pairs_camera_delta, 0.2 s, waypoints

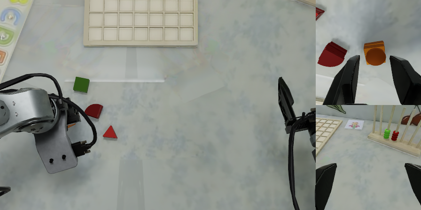R 244 -41 585, -16 -89 43, 99 -17 3, 82. L -172 26 660, 0 12 99, -96 28 -4, 36. Camera 686, 0 -13 -99

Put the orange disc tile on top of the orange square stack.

R: position x=+0 y=+0 z=+0 rotation rx=+0.0 ry=+0.0 rz=+0.1 | L: position x=+0 y=+0 z=+0 rotation rx=+0.0 ry=+0.0 rz=+0.1 grip=+1
